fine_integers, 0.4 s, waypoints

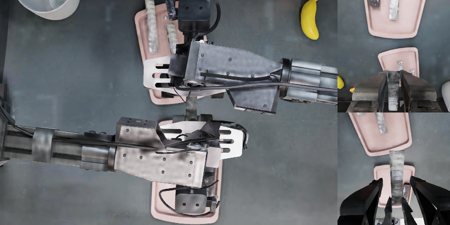R 69 -29 179, 0 -1 -100, -1 -100 1, 42. L 10 -28 167, 27 1 -96, -1 100 0, 17. Camera -8 -11 854, 5 3 -100, 2 -100 -3
6937,-2885,17898,31349,-167,76,4160,1026,-2833,16697,-103,28700,77,1696

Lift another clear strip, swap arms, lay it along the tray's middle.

16698,-1025,18898,31348,-184,77,4186,4941,-2021,11211,-1229,29020,232,1052
